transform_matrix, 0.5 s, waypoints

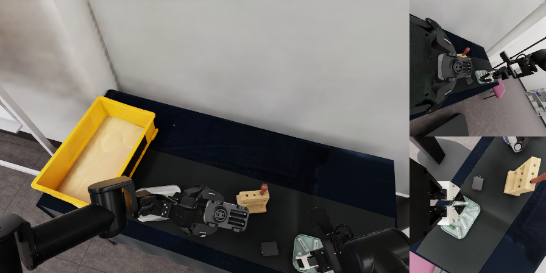R 444 -240 20, 12 7 -99, 56 -83 0, 13. L 453 56 193, 31 -78 -55, -90 -5 -44, 76. Camera 179 20 1058, 51 17 -84, 31 -95 0
right matrix: 0.821 0.559 0.117 0.444 0.554 -0.829 0.075 -0.240 0.139 0.004 -0.990 0.020; gripper: 0.013
left matrix: -0.313 -0.899 0.305 0.453 -0.625 -0.047 -0.779 0.056 0.715 -0.435 -0.548 0.193; gripper: 0.076

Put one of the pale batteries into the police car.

right matrix: 0.818 0.564 0.116 0.444 0.559 -0.826 0.076 -0.238 0.139 0.002 -0.990 0.037; gripper: 0.000
left matrix: -0.313 -0.899 0.305 0.453 -0.624 -0.047 -0.780 0.056 0.716 -0.435 -0.547 0.193; gripper: 0.036
